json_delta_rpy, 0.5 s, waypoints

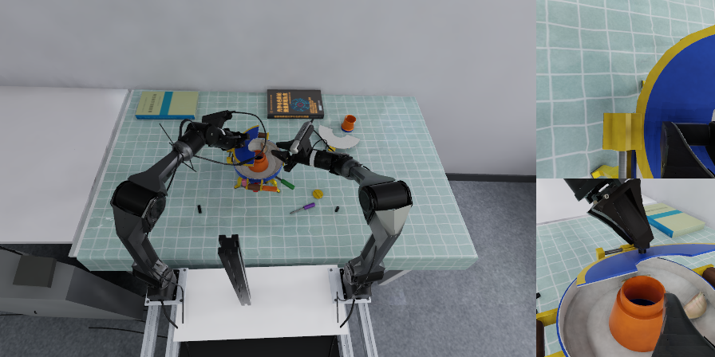R 391 -56 203, 46 84 -28, 88 -48 2, 29. L 425 78 190, 46 -38 -80, -9 -92 38, 24. Camera -194 -8 968, 52 -2 -85, -1 -100 2

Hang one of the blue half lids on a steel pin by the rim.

{"right": {"position": {"x": 0.1, "y": -0.1, "z": -0.2}}, "left": {"position": {"x": -5.0, "y": -0.4, "z": 0.2}, "rotation": {"roll": 0.1, "pitch": 0.1, "yaw": 0.0}, "grip": 0.00}}
